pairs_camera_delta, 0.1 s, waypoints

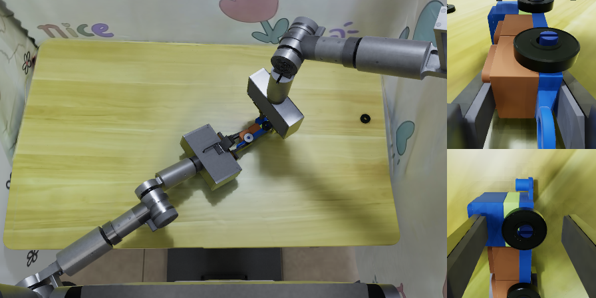R 118 -68 1011, 0 32 95, 57 78 -26, 42. L 56 -27 1034, 78 -40 49, 57 78 -26, 27. Camera 995, 0 -32 -95

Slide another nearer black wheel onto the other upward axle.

R: position x=-1 y=-3 z=-9 rotation rx=+0.1 ry=+0.0 rz=+0.0 grip=+1 | L: position x=+0 y=+0 z=+0 rotation rx=-0.3 ry=-0.3 rz=+0.0 grip=-13
